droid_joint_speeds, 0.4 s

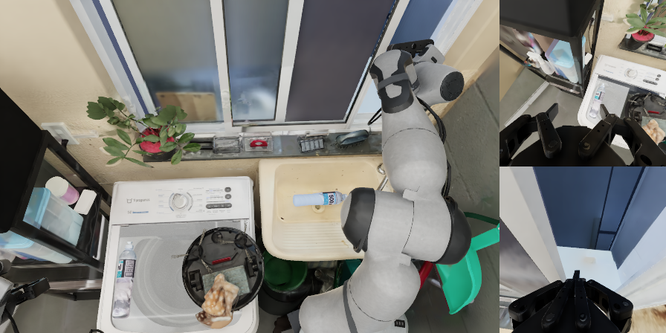R joints -25 12 -13 -100 54 155 -68, 643 -792 642, 78 -21 -59, -22 -97 4, 0. L joints 5 -63 6 -161 1 125 8, 348 390 591, 46 0 -89, 0 -100 0, 88. Camera 51 -84 1406, 45 -17 -88, -35 -93 0

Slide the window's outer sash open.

[0.00, -0.01, 0.02, -0.01, -0.01, 0.00, 0.00, 1.00, 0.00, 0.00, 0.00, 0.00, 0.00, 0.00, 0.00, 0.00]
